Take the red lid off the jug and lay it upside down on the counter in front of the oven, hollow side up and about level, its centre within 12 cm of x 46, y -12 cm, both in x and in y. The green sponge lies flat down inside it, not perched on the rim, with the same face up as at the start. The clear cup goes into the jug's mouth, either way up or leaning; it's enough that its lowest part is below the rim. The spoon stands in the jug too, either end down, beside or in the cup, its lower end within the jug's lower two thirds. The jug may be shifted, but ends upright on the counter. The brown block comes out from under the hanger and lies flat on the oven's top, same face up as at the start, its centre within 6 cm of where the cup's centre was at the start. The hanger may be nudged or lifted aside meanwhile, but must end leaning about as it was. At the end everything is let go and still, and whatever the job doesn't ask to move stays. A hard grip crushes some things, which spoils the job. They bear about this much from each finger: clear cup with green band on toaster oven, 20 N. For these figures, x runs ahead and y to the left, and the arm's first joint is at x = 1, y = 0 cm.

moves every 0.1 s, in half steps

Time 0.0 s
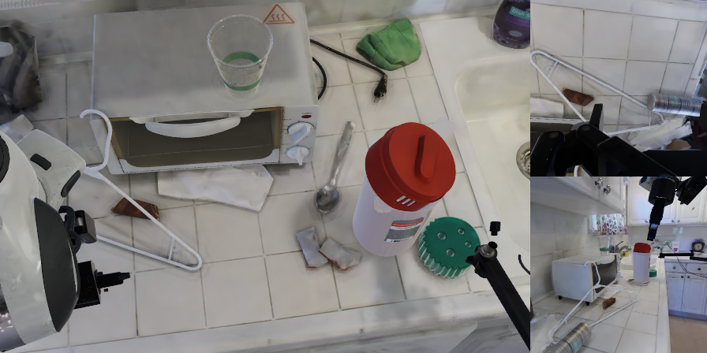C563 R428696321483597516405488473088e487600206

R523506516501504507474
R547510535502506514474
R567514550502510519478
R580518559503510521489
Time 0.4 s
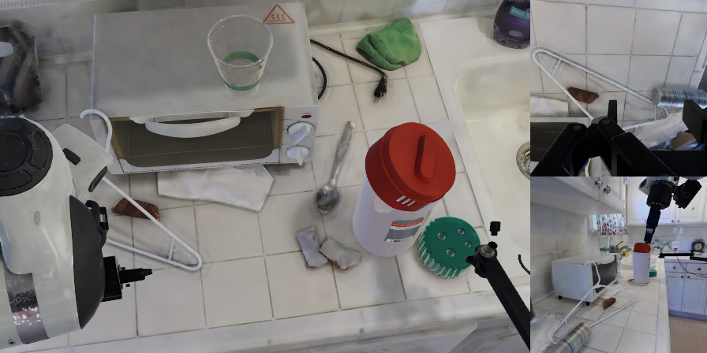C563 R434697325478596517404483477063e488600207

R584518560504510522500
R580518559506510523500
R581516557506510523500
R579516556507510522500
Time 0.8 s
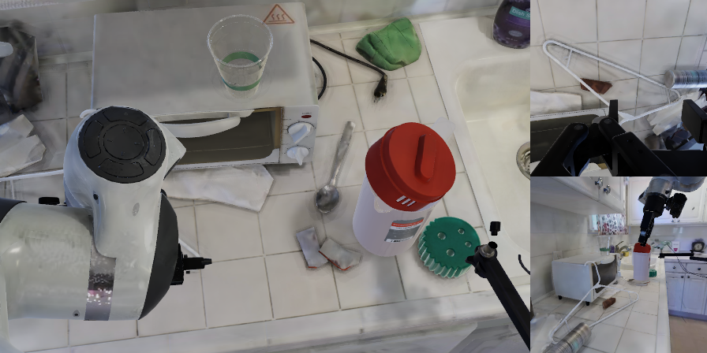C563 R446699334469593521406472482062e489600210

R582514555508510520500
R582512555511512519500
R585512554512512517500
R585510554512514515500
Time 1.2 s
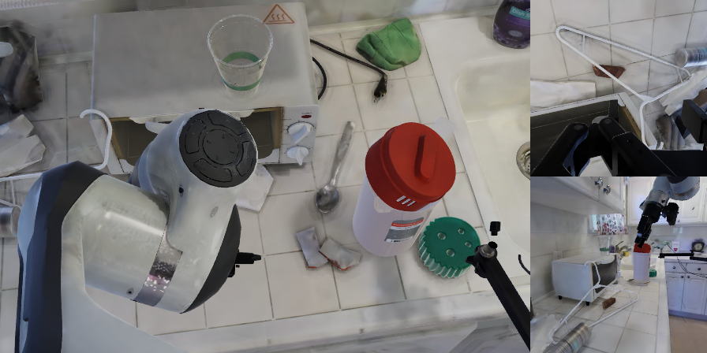C563 R459701341462589527407464488062e491600214

R586508551515514514500
R588506552516516513500
R589504550516516513500
R593504547518518509500
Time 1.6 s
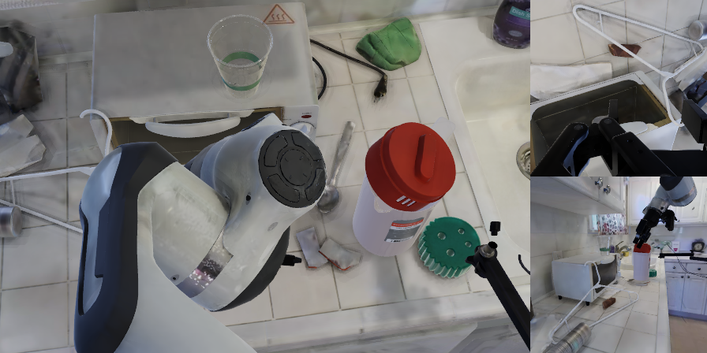C563 R471703348459584536409458493062e492600217

R595500546520518505500
R595498544521520504500
R597496538521520502500
R600496533524522501500
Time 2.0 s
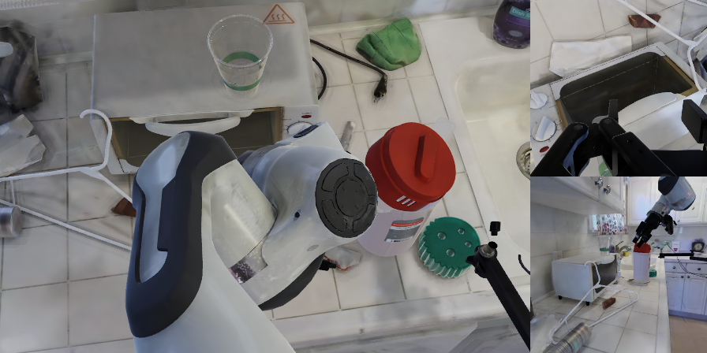C563 R485702353462579548410456499062e493600219

R602494529523524498500
R603494523522526496500
R602492516521526495500
R599492512520526497500
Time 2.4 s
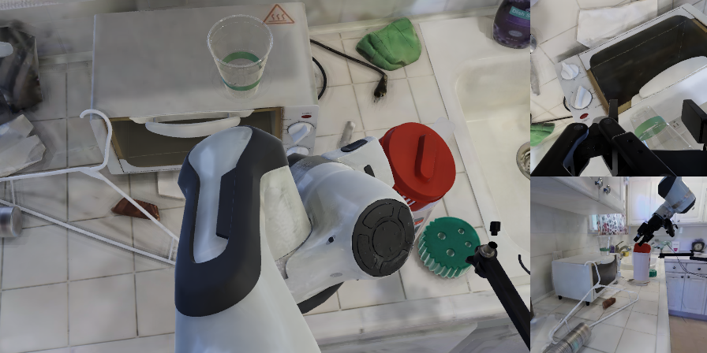C563 R500701357470573561410457507062e494600220

R600490506518526496500
R600488502516528495500
R599486499514528494500
R598482496513528493500
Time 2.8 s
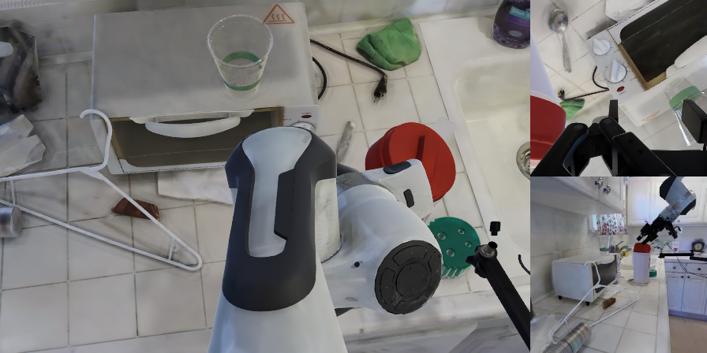C563 R515700357481569570411457518062e495600220

R598478493511528492500
R598474492511530492500
R599470490510530494500
R603468487508532493500
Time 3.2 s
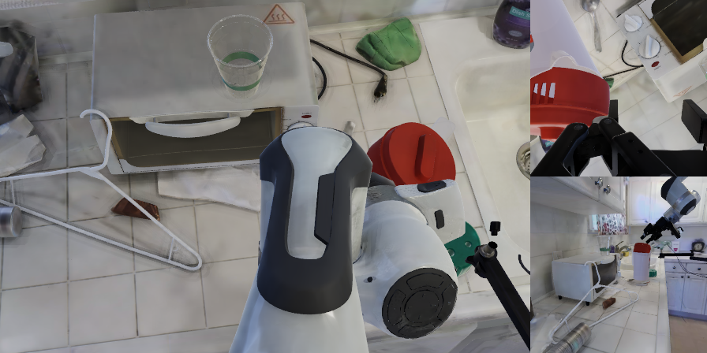C563 R529699355495567574414459531062e496600220

R604468485508532493500
R604474490508532493500
R597482495507528495500
R589488501505524494500
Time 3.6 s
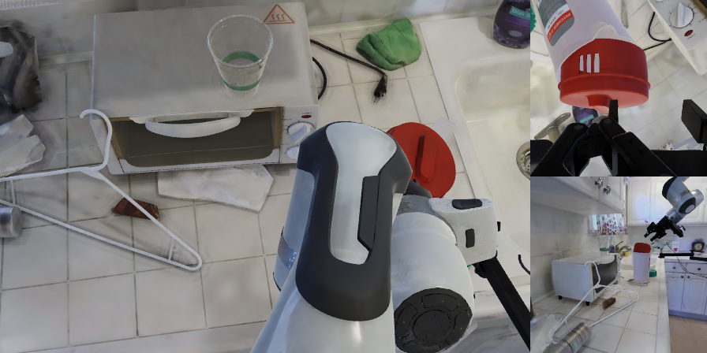C563 R542696353508564576419459542062e497600220

R576494505504520493500
R560504515501516494500
R547510522501512494500
R539514524499508493500
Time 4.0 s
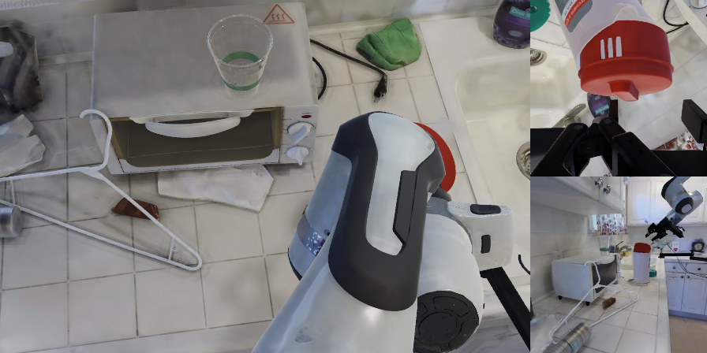C563 R549696353514563576422459548062e496600224

R537514524499506493500
R534512522501506494500
R532508521501506494500
R532506521502504496500
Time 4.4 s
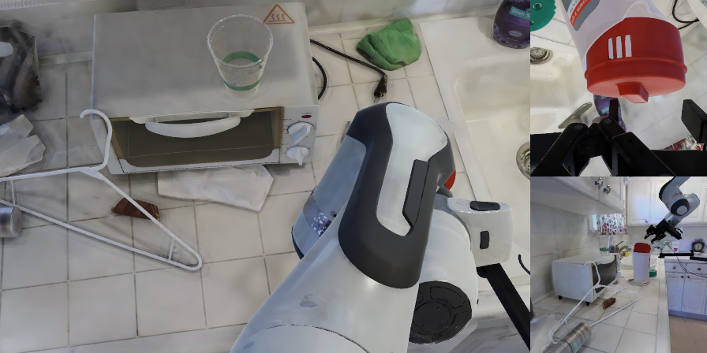C563 R551699355517564575423461551062e495601229

R532504521
R527502518
R521500515
R516496513
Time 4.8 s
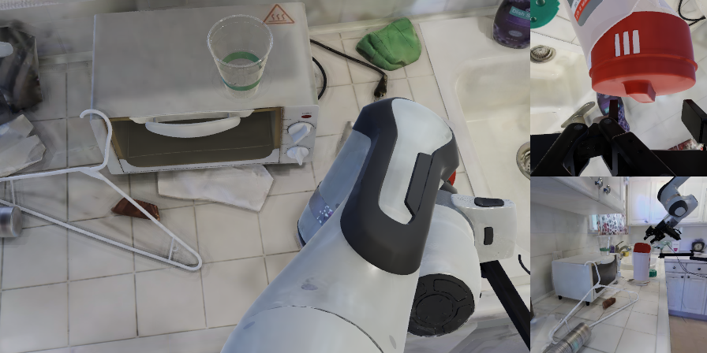C563 R553700356518564575423462552062e494602232

R512494511
R512492508
R512492508
R512494506
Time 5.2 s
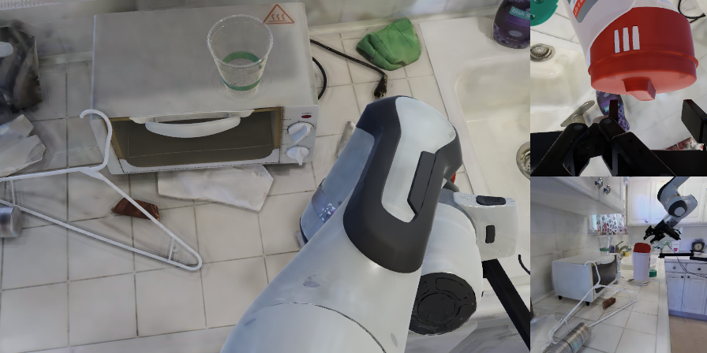C563 R554700357518564575423461551062e494602233

R509496505
R505500503
hold
hold
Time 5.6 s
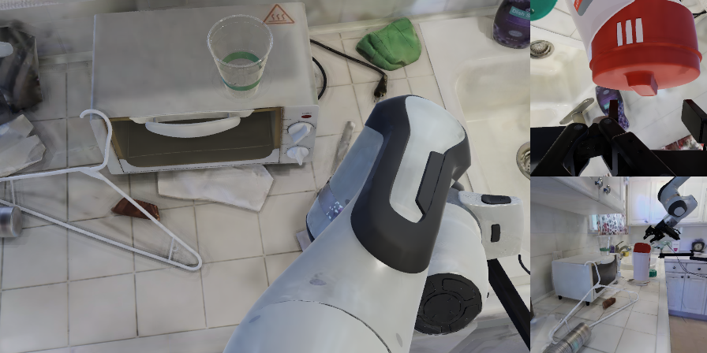C563 R555700358518563576423461551062e494602233

hold
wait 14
R510498516501500498500
R519496530
R522496536
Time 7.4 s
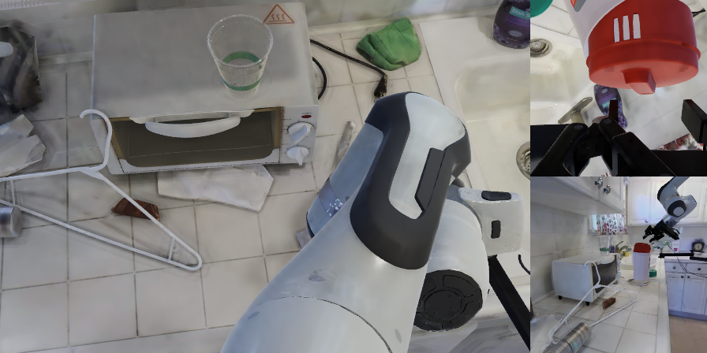C563 R556699359518562576423461550062e494602234

R519514532
R516528526
R513536518
R512534515
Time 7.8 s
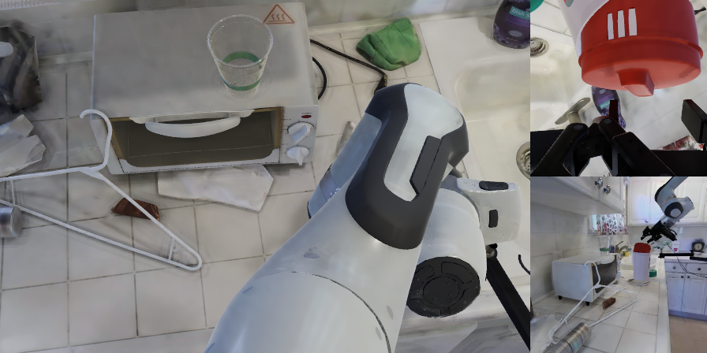C563 R556701363518562576423461550062e493603238

R512526511
R512520511
R512518508
R511518510
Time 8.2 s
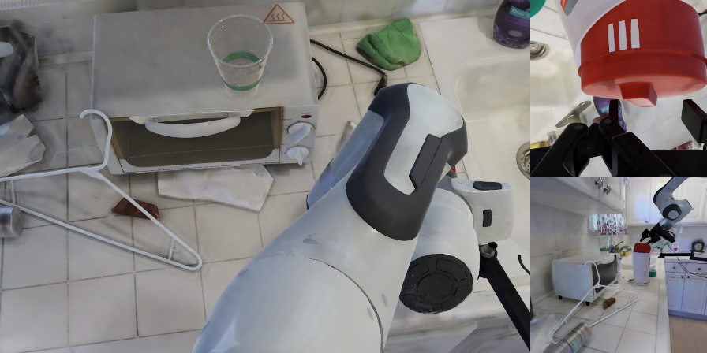C563 R555704364518563576423461550062e492604241

R511520510
R512516506
R513512505
R514508503
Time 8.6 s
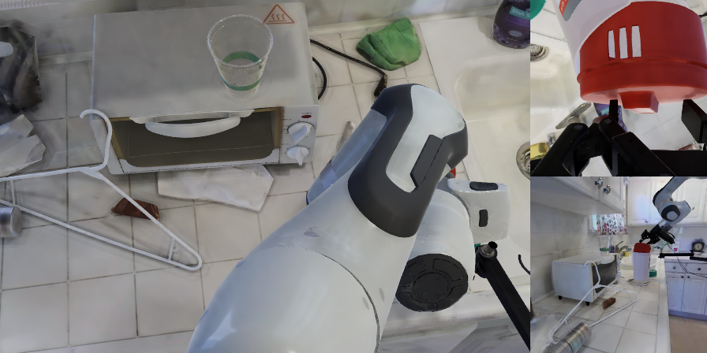C563 R555706365518563576423461550062e492605243

R514504503
R513504502
R511504501
R509504500
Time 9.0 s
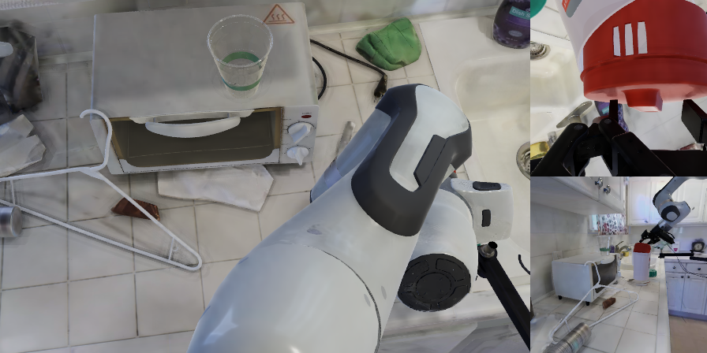C563 R556706365519563576423462551062e492605244

R504502500
hold
hold
R497500501503500499460
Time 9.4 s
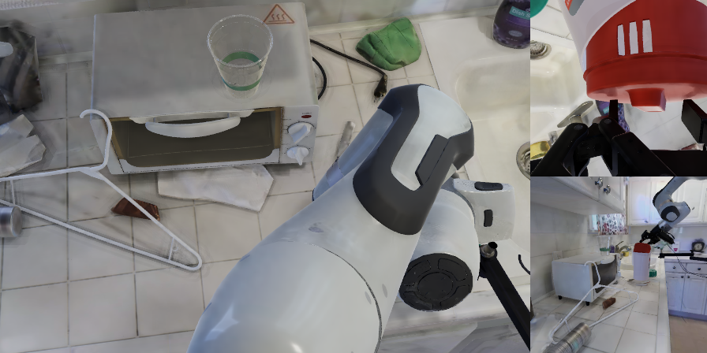C563 R557706365519562576423462551061e492605244

R497500501503500499460
R498500499500500500460
R500500500500500500460
R500500500500500500466
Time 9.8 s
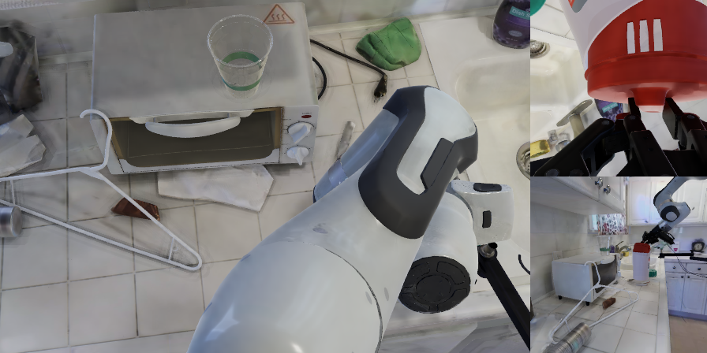C563 R557706365519562576423462550028e492605244

R498500499500500500475
R499502497500500500479
R499500497500500500479
R499500497500500500479
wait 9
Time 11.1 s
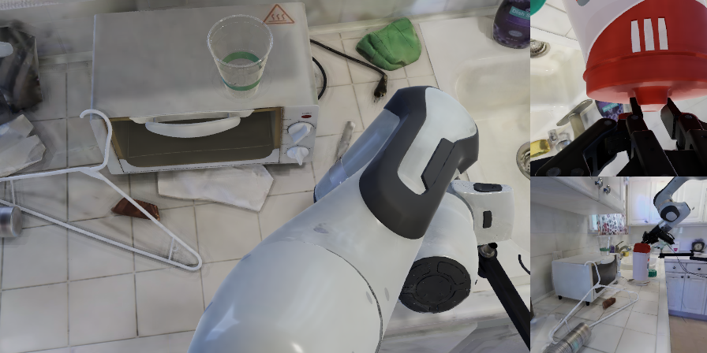C563 R557706365519562576423462550026e492605244

hold
R501472498498498499490
R504444497
R505420498498494495490
R503404495498492490490
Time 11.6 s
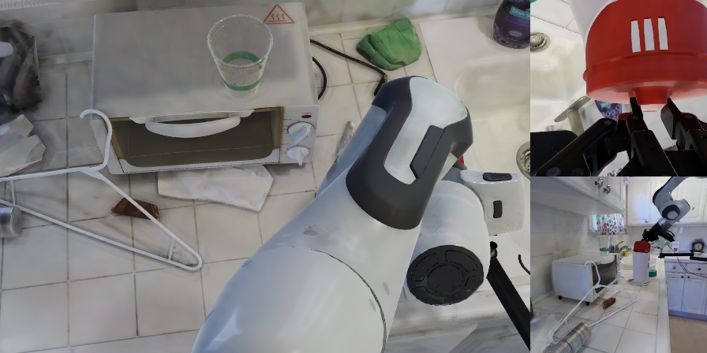C563 R559701366519562576420465549026e493605242

R479418501494480486490
R456440507489472481490
R435466514485466477490
R422484521481462475490
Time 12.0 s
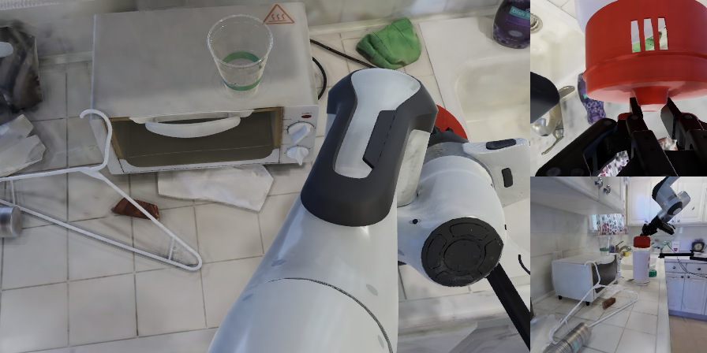C563 R555693367515564575410476538026e493603236

R420494525480462474490
R421498527480460474490
R421500527481460475490
R419502526480460477490
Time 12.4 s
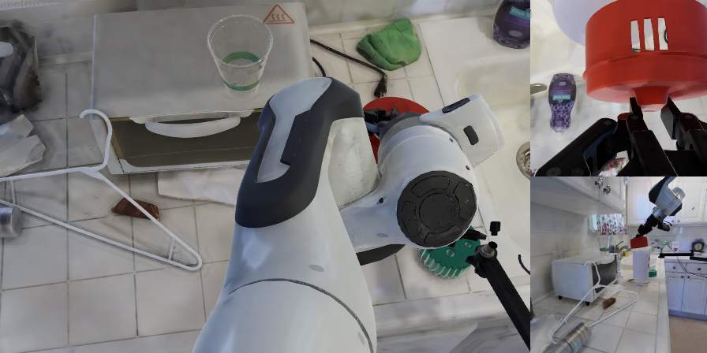C563 R544693372509571570402494519026e493603236

R418504524480460478490
R418506521478460477490
R417510514476462477490
R415512508474464476490
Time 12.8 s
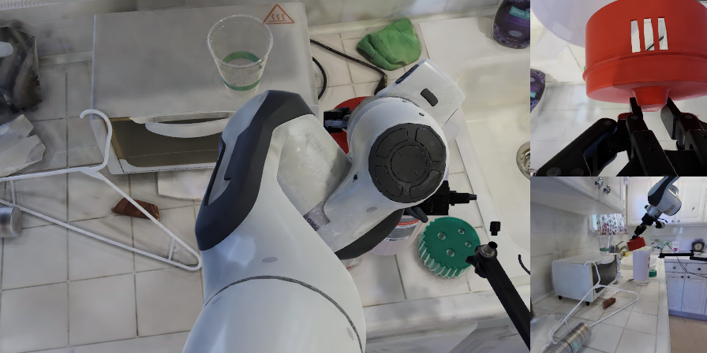C563 R533695374504578563400508497026e492603236

R412518500472466477490
R410520492469466477490
R409522481467470477490
R411520473467472477490
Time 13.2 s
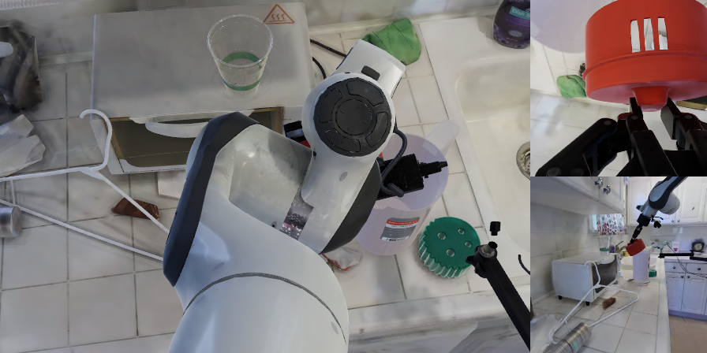C563 R521701372504587549405518476026e491603236

R435508478477482484490
R440510472476486486490
R442514464473486482490
R450512466477488484490
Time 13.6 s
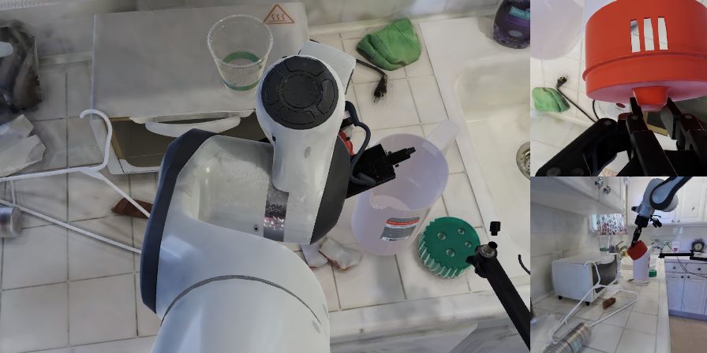C563 R511706367507593537409521463026e490602235

R445518463476488481490
R444526460472486479490
R456522467479488480490
R456530467478486477490
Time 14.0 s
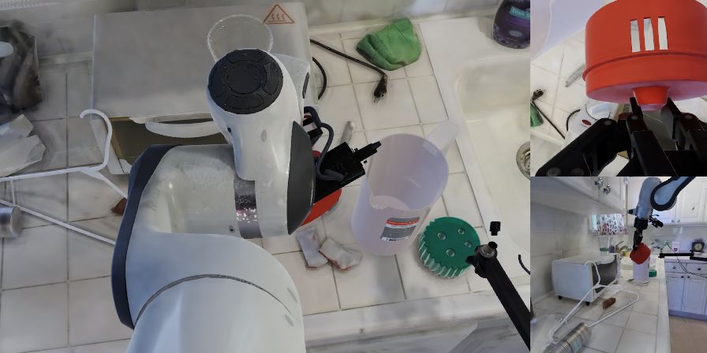C563 R503711361511596525415523452026e489602235

R460540464475484474490
R470538471480488478490
R468550470479486476490
R471558469478484473490
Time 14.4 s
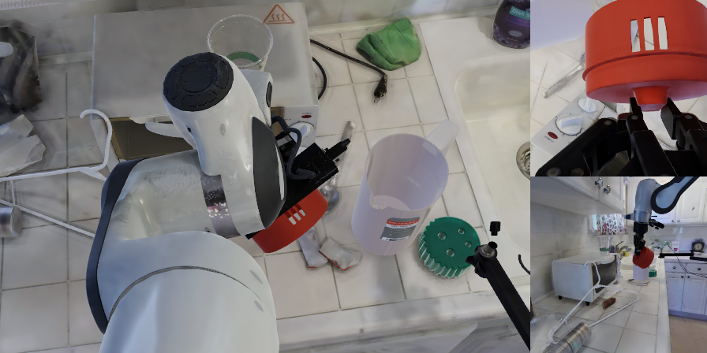C563 R498717354518597515423523441026e487603237

R477548475483488476490
R474556476482486473490
R476562472481482470490
R481550479484486474490
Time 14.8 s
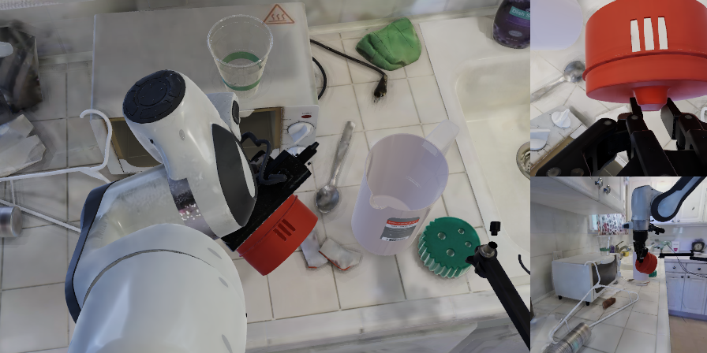C563 R494726349528596506432524431026e484604241

R482558478482484473490
R482564478481480470490
R488550485486484475490
R484558483485480472490
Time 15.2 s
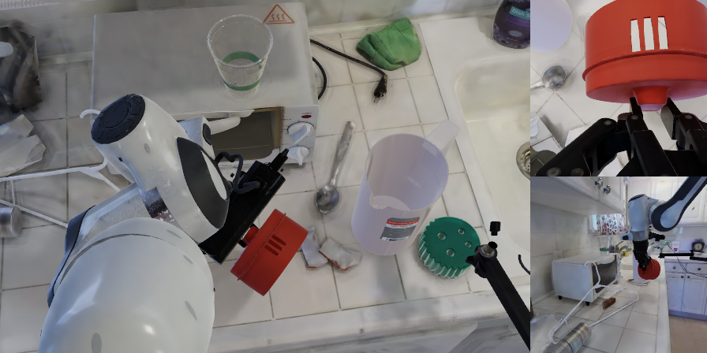C563 R492735343538593499443522421026e480607246

R484562478483478467490
R482564473481474463490
R478568473480472461490
R477562475481470459490
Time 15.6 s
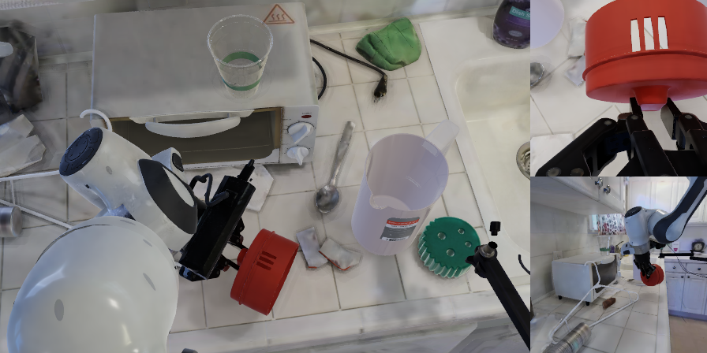C563 R489745337552585494458519411026e474610252

R477556479483470458490
R479544485486468457490
R479534489489468456490
R479522492490468454490
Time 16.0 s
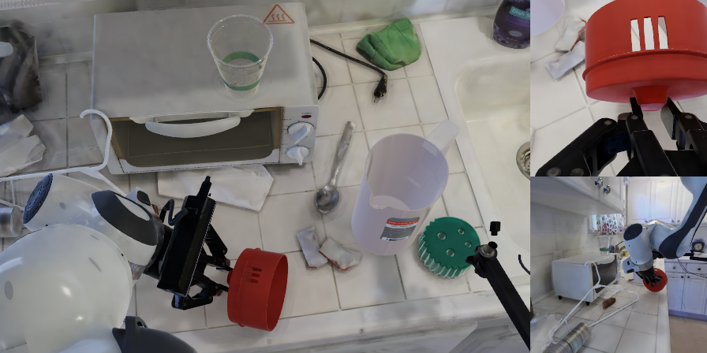C563 R487753330568573494477513404026e466615257

R480514495492468453490
R479502496494466454490
R479494498496466455490
R478490500498466456490
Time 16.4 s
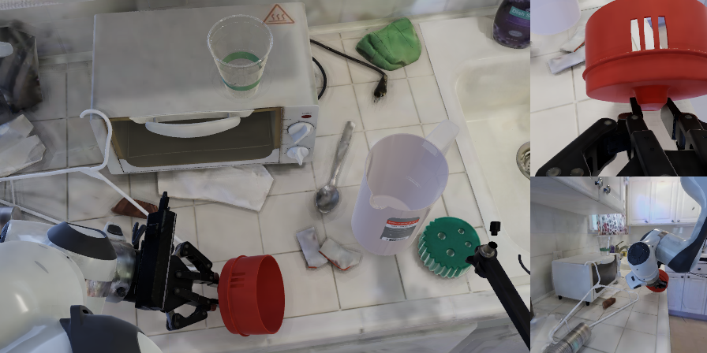C563 R485754326582557501496507400026e458619258

R478488500499464454490
R478498500500464455490
R477510497499464457490
R480526499502470465490
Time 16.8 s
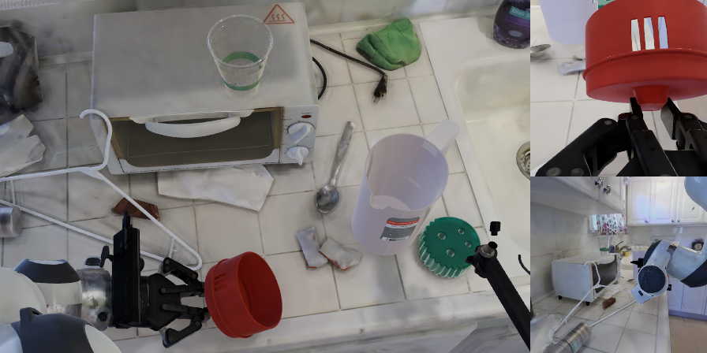C563 R483753323591540513514500401026e451624259

R483534503505476473490
R487534509507482481490
R487528516509486487490
R486518520509488491490
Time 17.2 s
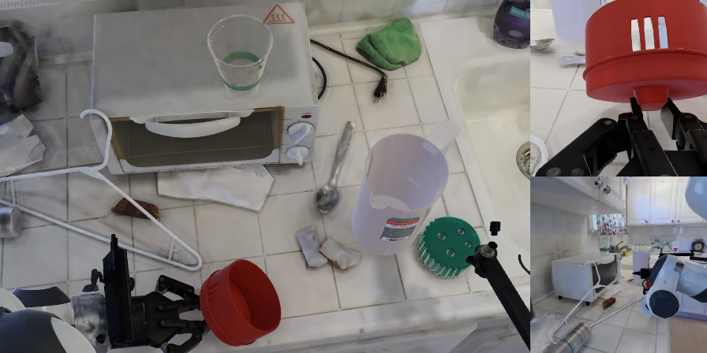C563 R483758320593531518521495402026e445629260

R485516521510490494490
R483516520511492496490
R483518520513492497490
R483520520512494499490
